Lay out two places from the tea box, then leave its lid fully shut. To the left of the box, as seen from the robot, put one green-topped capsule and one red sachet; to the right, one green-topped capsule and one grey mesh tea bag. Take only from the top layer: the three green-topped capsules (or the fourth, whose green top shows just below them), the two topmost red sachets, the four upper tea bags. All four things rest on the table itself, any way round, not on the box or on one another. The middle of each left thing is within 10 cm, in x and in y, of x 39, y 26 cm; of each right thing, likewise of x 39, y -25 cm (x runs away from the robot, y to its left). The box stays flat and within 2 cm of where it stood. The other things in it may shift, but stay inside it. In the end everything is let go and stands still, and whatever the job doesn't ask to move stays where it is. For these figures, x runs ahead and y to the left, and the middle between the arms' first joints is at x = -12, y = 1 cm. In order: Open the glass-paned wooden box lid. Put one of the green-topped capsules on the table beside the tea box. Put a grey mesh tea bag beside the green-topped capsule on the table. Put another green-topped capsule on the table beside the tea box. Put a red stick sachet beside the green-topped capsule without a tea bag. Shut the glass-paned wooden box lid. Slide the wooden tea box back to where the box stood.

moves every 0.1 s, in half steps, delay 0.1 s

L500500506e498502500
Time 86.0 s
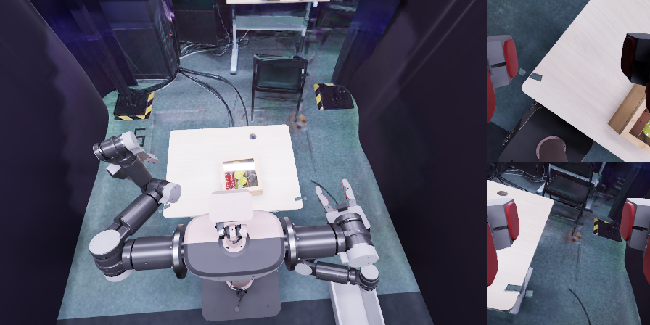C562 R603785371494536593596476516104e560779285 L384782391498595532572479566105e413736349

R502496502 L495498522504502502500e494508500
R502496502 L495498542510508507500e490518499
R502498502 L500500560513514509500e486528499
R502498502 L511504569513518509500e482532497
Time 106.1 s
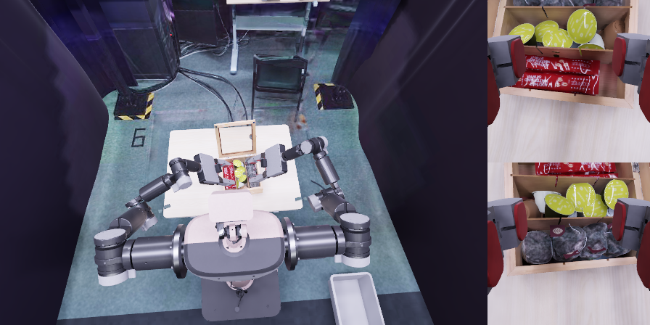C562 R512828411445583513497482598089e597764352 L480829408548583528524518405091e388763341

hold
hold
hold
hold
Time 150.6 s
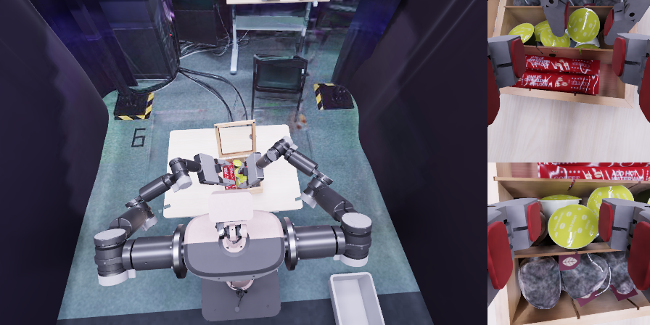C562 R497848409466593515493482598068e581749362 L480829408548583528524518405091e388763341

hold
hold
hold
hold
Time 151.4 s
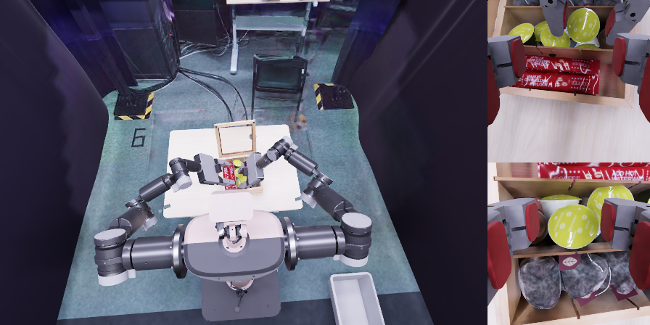C562 R497848409466593515493482598067e581749362 L480829408548583528524518405091e388763341

hold
hold
hold
hold
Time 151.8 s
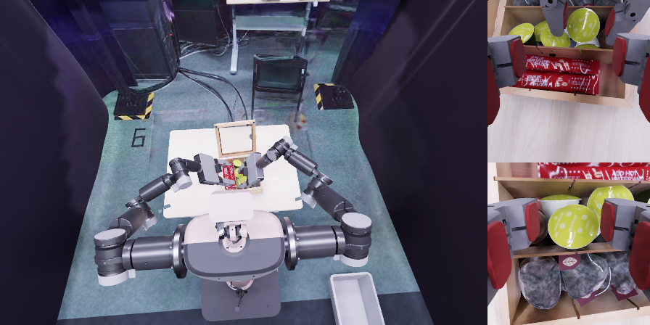C562 R497848409466593515493482598066e581749362 L480829408548583528524518405091e388763341

hold
hold
hold
hold
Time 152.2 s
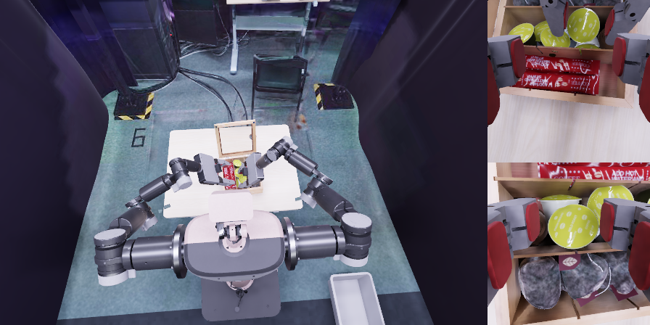C562 R497848409466593515493482598065e581749362 L480829408548583528524518405091e388763341

hold
hold
hold
hold
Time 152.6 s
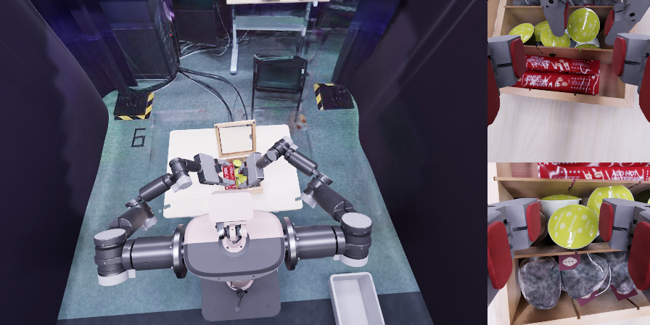C562 R497848409466593515493482598065e581749362 L480829408548583528524518405091e388763341

hold
hold
hold
hold
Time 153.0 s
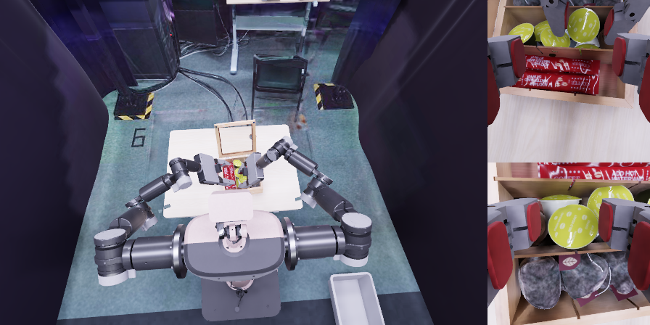C562 R497848409466593515493482598068e581749362 L480829408548583528524518405091e388763341

hold
hold
hold
hold
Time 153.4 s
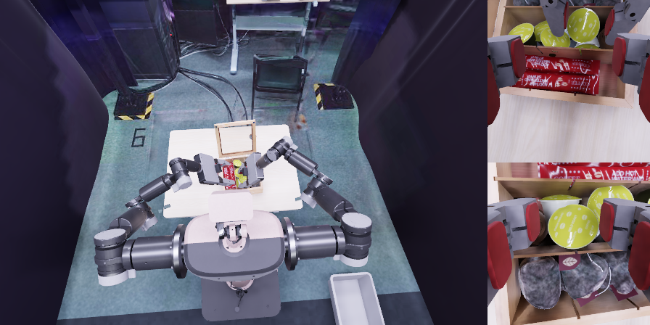C562 R497848409466593515493482598067e581749362 L480829408548583528524518405091e388763341

hold
hold
hold
hold
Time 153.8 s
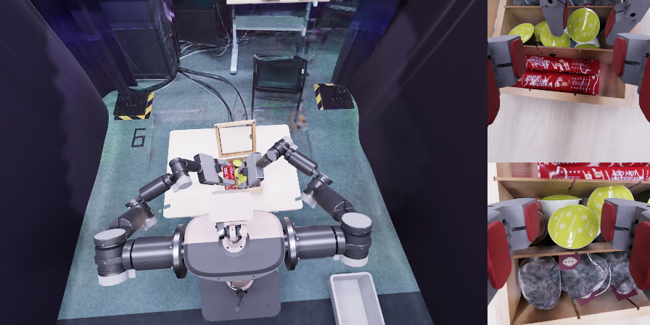C562 R497848409466593515493482598067e581749362 L480829408548583528524518405091e388763341

hold
hold
R498504500502502500500
R494506500504502500500
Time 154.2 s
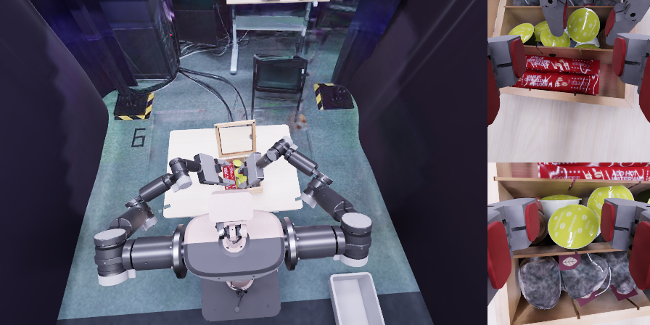C562 R497848409466593515493482598067e581749361 L480829408548583528524518405091e388763341

R494508498
R494508498
R496504500
hold
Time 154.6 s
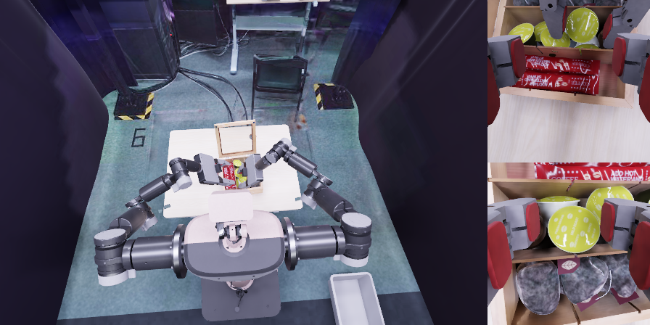C562 R497849409466593517494480598066e581750361 L480829408548583528524518405091e388763341

hold
hold
hold
hold
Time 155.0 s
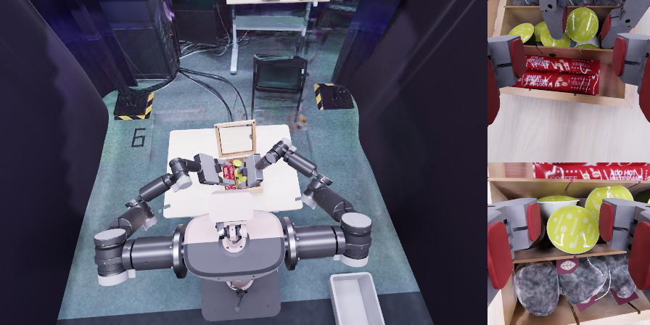C562 R496849409466593517494479598065e581750361 L480829408548583528524518405091e388763341

hold
hold
hold
hold
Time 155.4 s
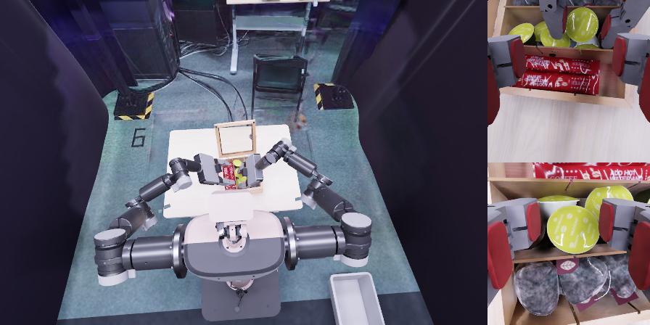C562 R497849409466593517494479598068e581750361 L480829408548583528524518405091e388763341

hold
hold
R500500500500500500483
R500500500500500500483
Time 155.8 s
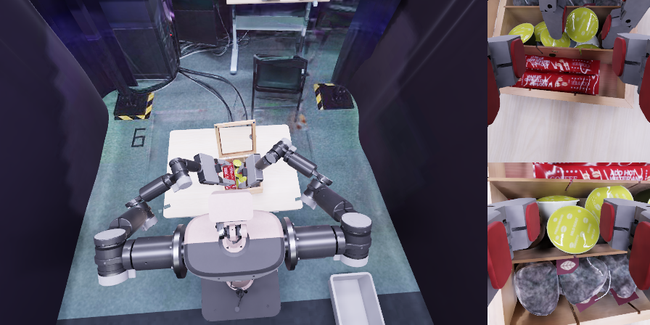C562 R496849409466593517494479598060e581750361 L480829408548583528524518405091e388763341

hold
R502500500500500500507
R502490498
R504480496
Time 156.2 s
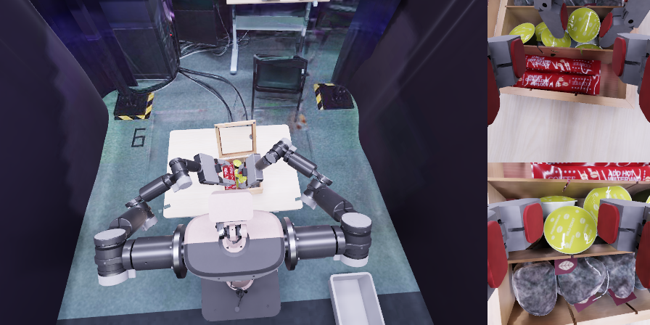C562 R496849409466593517494480598048e581750361 L480829408548583528524518405091e388763341

R506468494
R506460494
R506454494
R509450493e512498501
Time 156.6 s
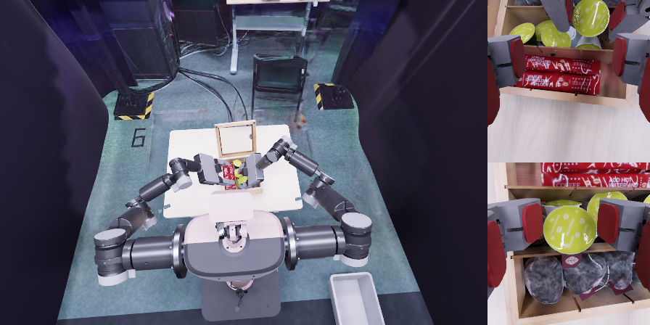C562 R497843406466593516494480598048e583749362 L480829408548583528524518405091e388763341

R506468496e506504498
R500490500
hold
hold
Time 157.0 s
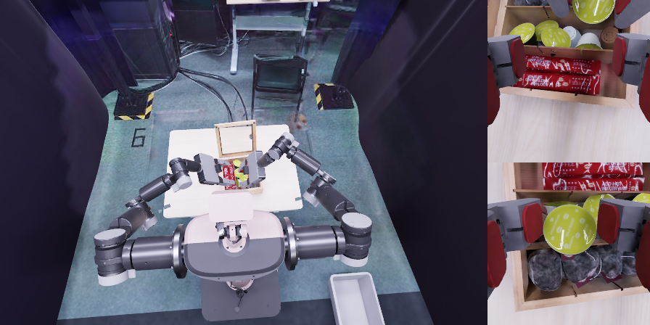C562 R498837406466592517493480598048e586749362 L480829408548583528524518405091e388763341

hold
R536486502
R574474505500500502500
R604484507495500510500
R618498504489500515500
R630504505487502515500
